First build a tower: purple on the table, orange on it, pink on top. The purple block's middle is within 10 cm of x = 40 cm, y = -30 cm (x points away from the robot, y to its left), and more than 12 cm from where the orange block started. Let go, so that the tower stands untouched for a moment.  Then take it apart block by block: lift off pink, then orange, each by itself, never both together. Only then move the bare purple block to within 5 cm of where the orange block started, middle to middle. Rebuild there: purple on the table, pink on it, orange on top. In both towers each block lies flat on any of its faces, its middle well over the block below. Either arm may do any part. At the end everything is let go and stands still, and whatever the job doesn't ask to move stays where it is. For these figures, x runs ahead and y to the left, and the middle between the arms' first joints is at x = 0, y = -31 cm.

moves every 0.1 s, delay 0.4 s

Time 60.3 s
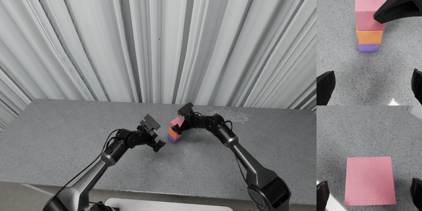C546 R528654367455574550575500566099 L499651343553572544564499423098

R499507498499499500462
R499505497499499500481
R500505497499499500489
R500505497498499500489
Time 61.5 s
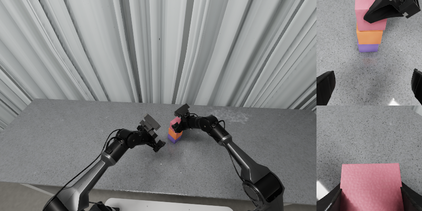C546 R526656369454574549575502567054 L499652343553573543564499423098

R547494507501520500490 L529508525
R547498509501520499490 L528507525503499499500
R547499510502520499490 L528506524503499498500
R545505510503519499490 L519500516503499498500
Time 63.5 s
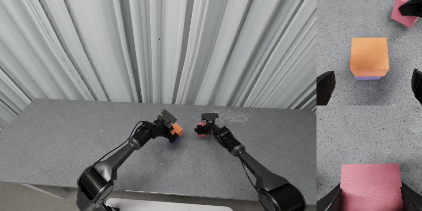C546 R568675373494574567600503506054 L518661359553573544565499424098

R509510505501501497490
R509509505500501496490
R508506505500500496490
R507504504500500496490
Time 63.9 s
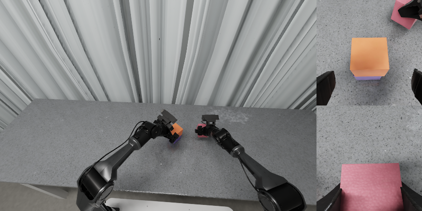C546 R569678374496574568600503503054 L518661359553573544565499424098

R507503504500500496490
R506503503500500496490
R506503503500500496490
R506503503500500496490
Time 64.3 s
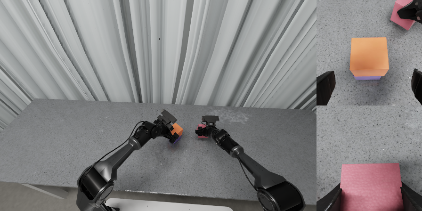C546 R570680374497574568600503502054 L518661359553573544565499424098

R505502503
R503501502
R502500501
hold
hold
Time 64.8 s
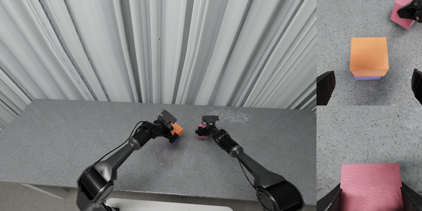C546 R571680374498574568600500502054 L518661359553573544565499424098

hold
hold
R500509501 L507506508
R500518501 L514511516
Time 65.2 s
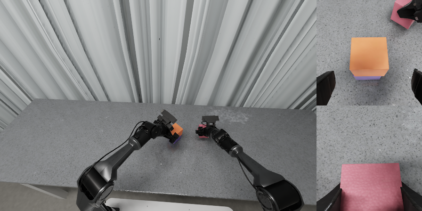C546 R572681375499574568600499502054 L518661359553573544565499424098

R499523500 L520518521
R499524499 L523522522499499500500
R499519499 L521525518
R498515499 L518525515
R499509499500499500527 L513522510501500500495
R499506498500500500527 L511517507501500500495
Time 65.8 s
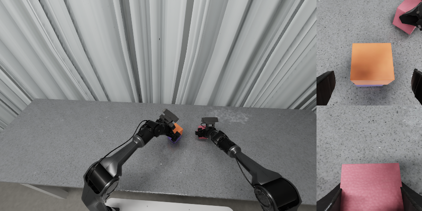C546 R572686375500574568600499501054 L523666364552573544565499424098

R499504498500500500517 L507509503501501500460
R500504497 L504504501501501500460
R499504496 L503501499501501500462
R500505496 L502500499500500500480
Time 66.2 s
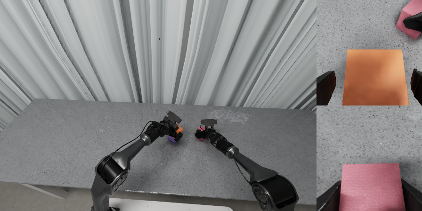C546 R572689376499573569600499502078 L527675368552574544566499425095

R499504497 L502500499500501500481
R499501498 L502500499500501500481
R499485499499500500520 L502500499
R500470499499500500520
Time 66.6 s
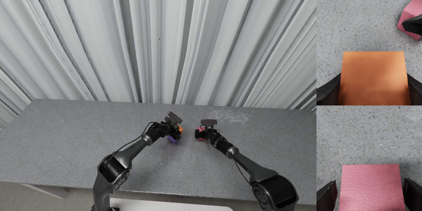C546 R572690375499573569600499502079 L527676369552573544566499425061

R501463499500500500510
R501470500
R501483500
R501491501 L500486498
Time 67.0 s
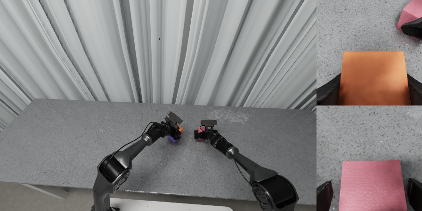C546 R572688375499574567600499502098 L528676369552573544565499424061

R501493502 L500472497
R501500498 L498470485
R500506494 L494472475
R499494490 L492481465501498500490
